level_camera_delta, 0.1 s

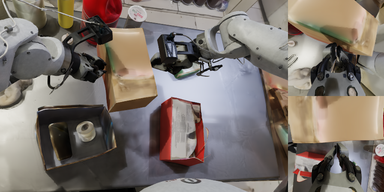R 220 624 339, -66 74 -9, -17 -4 98, 0. L 64 623 297, 69 69 22, 54 -29 -79, 0. Camera 857, 27 90 35, 96 -29 0

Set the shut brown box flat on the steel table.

R508505521498500503500 L531507525501502496500
